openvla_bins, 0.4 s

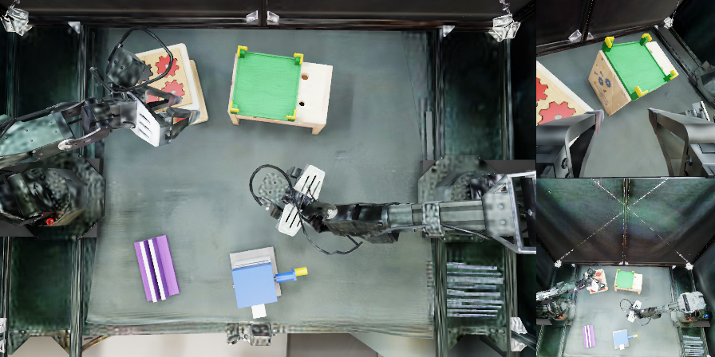R 28 24 843, -45 -25 86, -45 89 3, 64. L -154 -135 684, 71 -31 63, 67 57 -47, 51. Camera 884, 2 -6 -100

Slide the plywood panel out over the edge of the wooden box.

128 128 128 128 128 128 255 119 96 134 94 97 99 183
